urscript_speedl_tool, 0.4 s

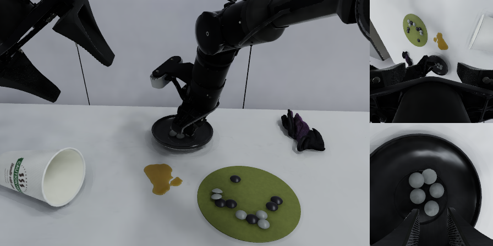R 17 304 496, -18 92 34, 54 -20 82, 26. L -136 134 340, 59 78 20, -81 55 21, 100. Camera 337, 1 52 86, 100 -1 0

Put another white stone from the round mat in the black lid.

speedl(in_tool([-0.047, -0.044, -0.105, 0.10, -0.17, 0.07]), a=5) # right
rq_move(184) # right
speedl(in_tool([0.000, 0.000, 0.000, 0.00, 0.00, 0.00]), a=5) # left
rq_move(0) # left
